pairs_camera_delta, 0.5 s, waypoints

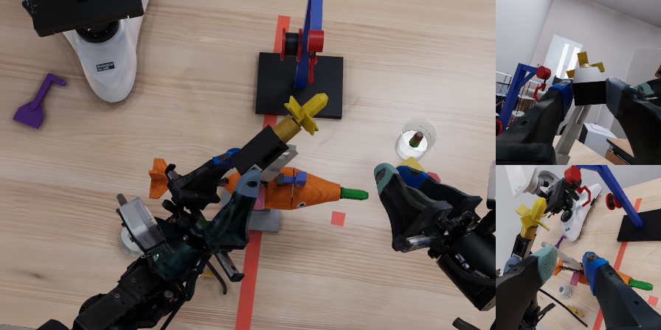R 147 8 658, -53 -68 51, 71 -3 70, 26. L -4 1 677, 55 -73 -41, 49 67 -56, 27. Camera 910, 0 -32 -95

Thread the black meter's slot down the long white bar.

R: position x=+23 y=+17 z=+15 rotation rx=+3.5 ry=+5.5 rz=-1.6 grip=+1 | L: position x=+10 y=-21 z=-29 rotation rx=-37.6 ry=+1.6 rz=+18.9 grip=-27
